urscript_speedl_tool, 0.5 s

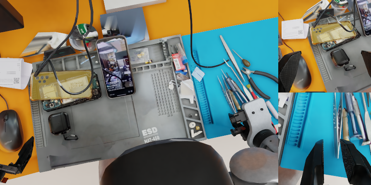R 248 657 60, -22 79 58, 93 0 37, 22. L -261 525 3, 17 59 79, 98 -4 -18, 82. Camera 698, 0 98 18, 100 0 0

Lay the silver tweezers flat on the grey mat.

speedl(in_tool([-0.002, 0.003, 0.002, -0.03, 0.01, 0.04]), a=5) # right
rq_move(188) # right
speedl(in_tool([0.000, 0.000, 0.000, 0.00, 0.00, 0.00]), a=5) # left
rq_move(0) # left
